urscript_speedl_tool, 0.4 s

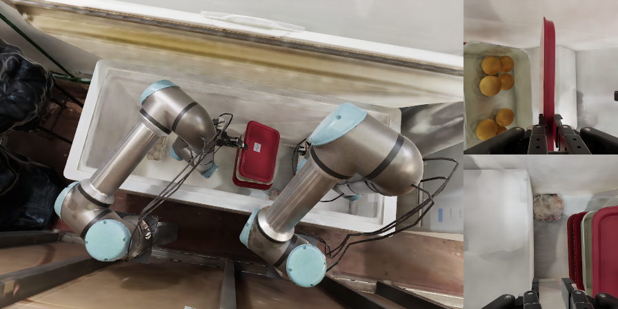R 336 1282 274, 0 100 0, -98 0 19, 30. L 56 1349 333, 82 54 -15, 53 -84 -14, 12. Camera 1748, 0 98 21, 100 0 0

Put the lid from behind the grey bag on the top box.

speedl(in_tool([0.000, 0.000, 0.000, 0.00, 0.00, 0.00]), a=5) # right
rq_move(166) # right
speedl(in_tool([-0.001, -0.002, 0.001, 0.00, 0.00, -0.01]), a=5) # left
rq_move(254) # left
